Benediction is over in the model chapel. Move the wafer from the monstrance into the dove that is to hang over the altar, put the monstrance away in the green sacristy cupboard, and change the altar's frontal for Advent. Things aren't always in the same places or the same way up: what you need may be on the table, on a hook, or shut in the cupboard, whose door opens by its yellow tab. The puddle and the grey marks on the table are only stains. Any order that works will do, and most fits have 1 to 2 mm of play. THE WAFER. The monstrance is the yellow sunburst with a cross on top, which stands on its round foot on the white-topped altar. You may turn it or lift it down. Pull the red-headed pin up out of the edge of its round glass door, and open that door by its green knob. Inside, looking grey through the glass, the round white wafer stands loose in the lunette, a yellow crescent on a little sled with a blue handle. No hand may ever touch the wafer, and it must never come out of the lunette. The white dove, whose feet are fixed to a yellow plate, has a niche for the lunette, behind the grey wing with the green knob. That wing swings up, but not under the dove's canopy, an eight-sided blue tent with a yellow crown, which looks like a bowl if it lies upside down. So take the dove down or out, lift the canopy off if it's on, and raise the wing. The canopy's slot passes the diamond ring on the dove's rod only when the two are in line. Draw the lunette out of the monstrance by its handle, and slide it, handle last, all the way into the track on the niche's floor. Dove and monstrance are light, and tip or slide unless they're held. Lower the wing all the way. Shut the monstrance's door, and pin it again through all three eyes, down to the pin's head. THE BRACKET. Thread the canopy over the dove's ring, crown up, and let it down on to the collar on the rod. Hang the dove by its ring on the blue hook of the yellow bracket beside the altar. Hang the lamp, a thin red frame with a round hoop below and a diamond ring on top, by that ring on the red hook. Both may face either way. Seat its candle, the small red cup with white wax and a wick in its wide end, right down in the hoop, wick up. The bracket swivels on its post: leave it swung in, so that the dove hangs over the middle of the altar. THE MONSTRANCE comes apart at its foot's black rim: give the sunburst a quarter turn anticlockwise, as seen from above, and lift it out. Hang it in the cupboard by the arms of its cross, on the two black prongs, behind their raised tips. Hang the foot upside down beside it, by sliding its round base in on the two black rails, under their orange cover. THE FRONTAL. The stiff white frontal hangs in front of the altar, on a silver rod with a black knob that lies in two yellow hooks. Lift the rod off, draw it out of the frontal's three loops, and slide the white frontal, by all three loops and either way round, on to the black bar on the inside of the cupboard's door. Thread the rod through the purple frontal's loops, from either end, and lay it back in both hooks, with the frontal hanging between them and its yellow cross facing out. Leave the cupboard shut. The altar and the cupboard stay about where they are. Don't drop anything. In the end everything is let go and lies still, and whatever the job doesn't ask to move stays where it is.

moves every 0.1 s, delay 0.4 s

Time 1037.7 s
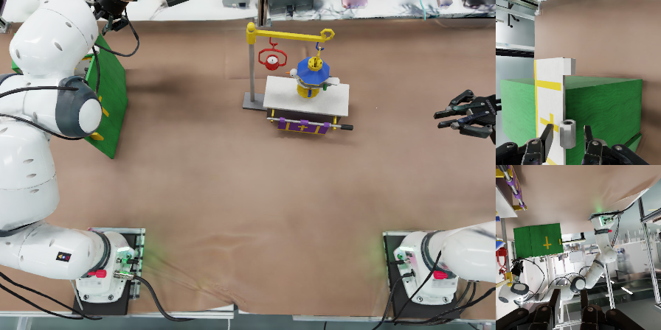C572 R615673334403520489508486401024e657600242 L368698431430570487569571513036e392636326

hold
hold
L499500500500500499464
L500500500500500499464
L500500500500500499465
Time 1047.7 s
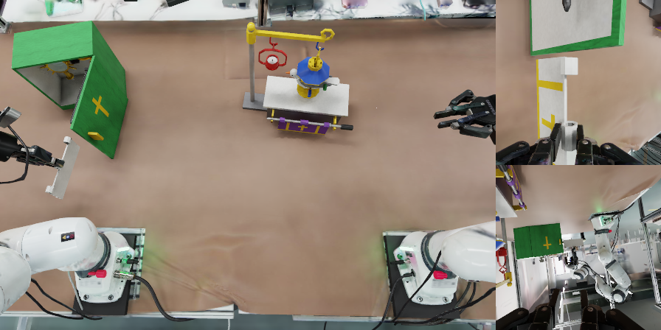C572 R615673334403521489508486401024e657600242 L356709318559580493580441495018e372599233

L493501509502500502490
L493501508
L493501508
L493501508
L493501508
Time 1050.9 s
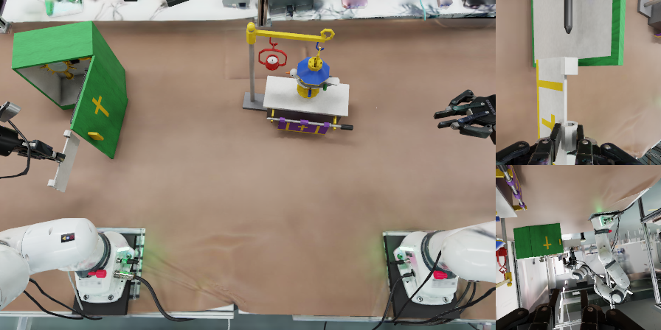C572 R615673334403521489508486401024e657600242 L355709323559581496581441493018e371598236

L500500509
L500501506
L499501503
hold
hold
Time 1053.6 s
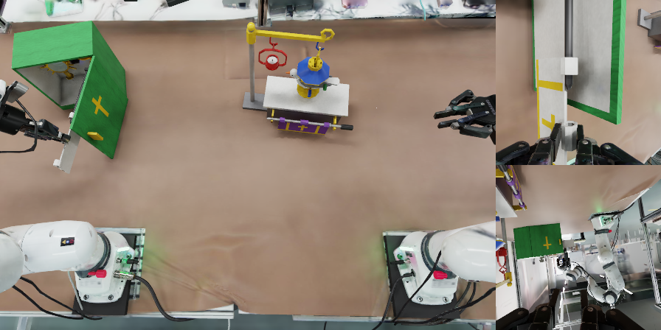C572 R615673334403521489508486401024e657600242 L356709338558581496581442493018e368596250

L500500509
L500500507
L500500508
L500500509
L500500508
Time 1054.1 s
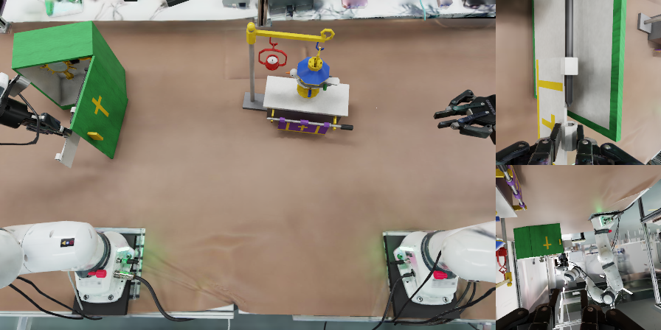C572 R615673334403521489508486401024e657600242 L356709343558581495581442493018e367595255

L500500505
L499500503
hold
hold
hold
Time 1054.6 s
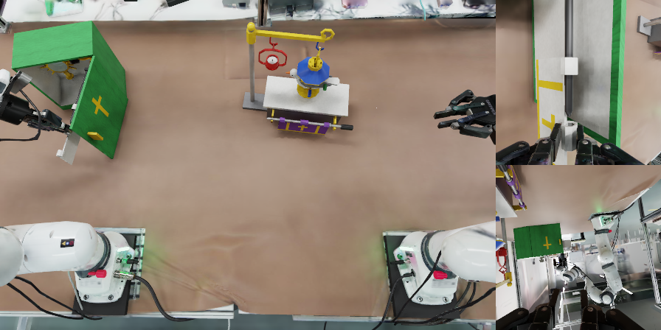C572 R615673334403521489508486401024e657600242 L357709346558581495581441493018e367595258

hold
L500500503
L500500505
L500500507
L500500508
L500500509
L500500509
L500500512
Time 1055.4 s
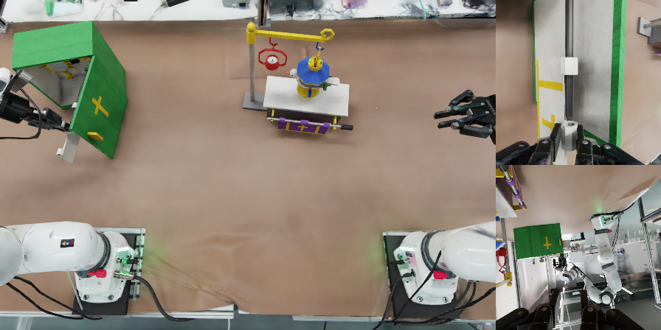C572 R615673334403521489508486401024e657600242 L357709347558581496581441493018e367595259

L500500514
L500500516
L501500517
L501500518
L501499518
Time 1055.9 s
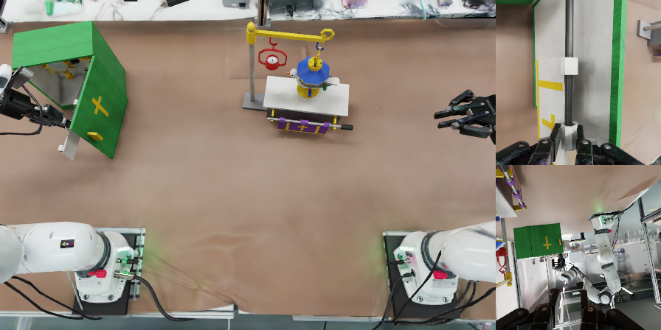C572 R615673334403521489508486401024e657600242 L357709350558581496581441493018e367596262

L501499517
L501499517
L501499516
L501499516
L501499516
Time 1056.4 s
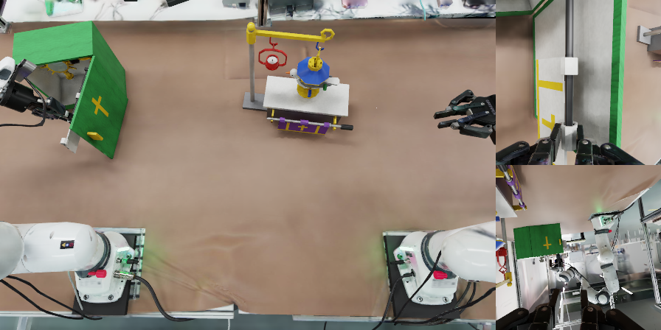C572 R615673334403521489508486401024e657600242 L357709357558581496581442493018e367596267

L501499515
L501498515
L501498515
L501497515
L501497514
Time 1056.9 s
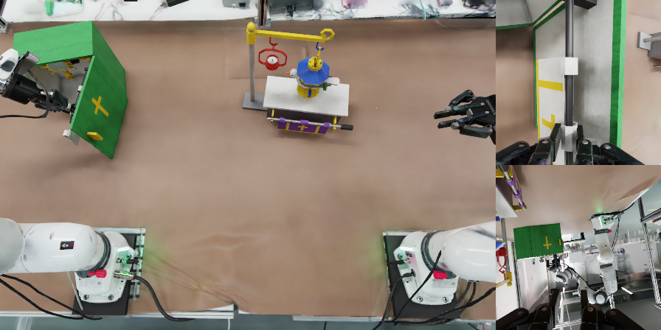C572 R615673334403521489508486401024e657600242 L358710363558581496581442492018e367597272

L501497513
L502498512
L502498511
L501498511
L501499510
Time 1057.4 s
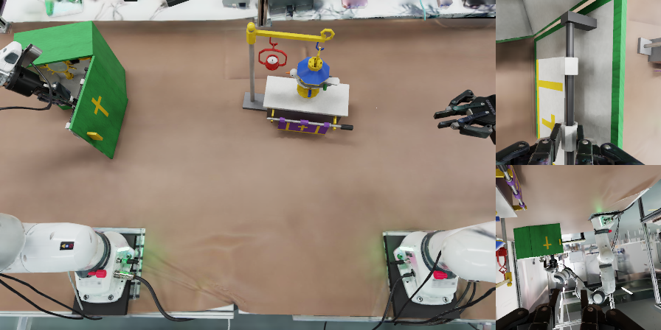C572 R615673334403521489508486401024e657600242 L358710370558582497581442492018e368598278

L501499509
L501499506
L501499506
L501499506
L500499505
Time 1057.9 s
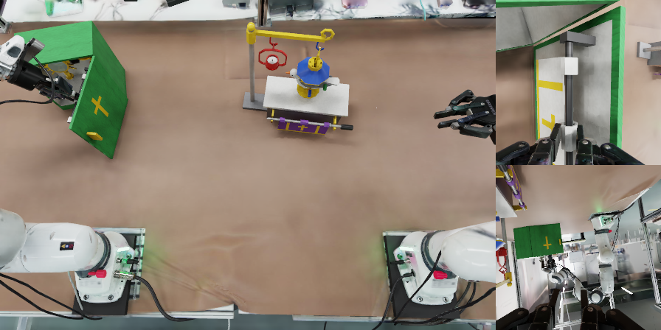C572 R615673334403521489508486401024e657600242 L359710374558582497581442491018e368599282

L500499503
hold
hold
hold
hold
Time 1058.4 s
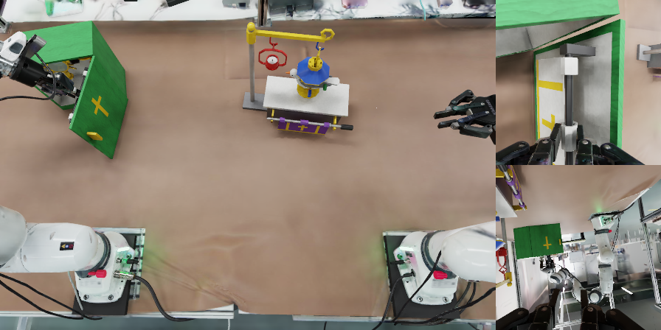C572 R615673334403521489508486401024e657600242 L359710377558582497581442491018e368600284

hold
hold
hold
hold
hold
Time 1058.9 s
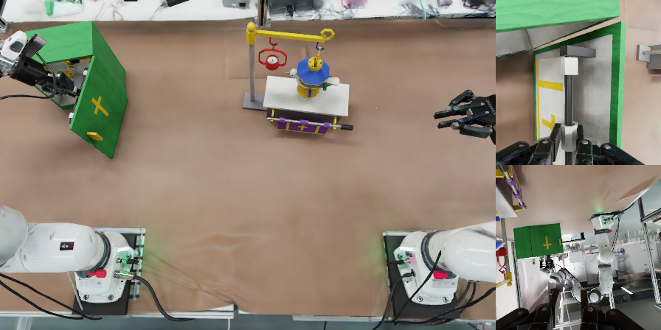C572 R615673334403521489508486401024e657600242 L360710377558581496581442492018e368600285

hold
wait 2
L499500498501500500514
L499500498501500500509
L499500498501500500509
hold
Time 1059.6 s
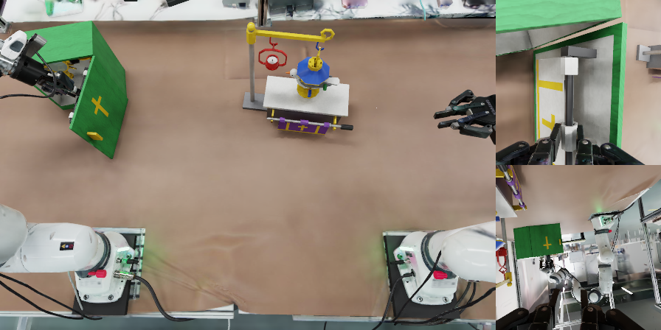C572 R615673334403521489508486401024e657600242 L359710377558581495581442493018e368601285

hold
hold
hold
hold
hold
